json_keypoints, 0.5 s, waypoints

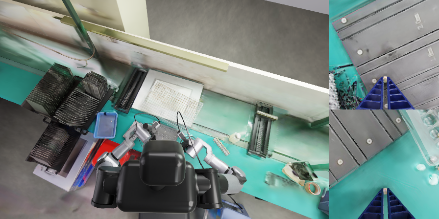R 275 -167 13, 32 23 -92, 58 -81 0, 8. L 333 75 27, 20 -21 -96, -70 -71 0, 8. Camera 20 -39 1330, 38 1 -93, 1 -100 -1
{"right": {"points": [236.5, -194.5, 123.6, 266.6, -156.2, 13.1, 282.6, -178.7, 13.1]}, "left": {"points": [309.2, 100.0, 142.0, 323.7, 65.5, 27.2, 343.3, 85.2, 27.1]}}

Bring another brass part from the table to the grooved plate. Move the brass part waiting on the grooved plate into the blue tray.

{"right": {"points": [244.9, -170.9, 149.5, 274.9, -131.2, 39.9, 288.0, -146.4, 39.8]}, "left": {"points": [323.1, 148.8, 174.0, 341.9, 117.9, 59.1, 355.5, 132.6, 59.1]}}
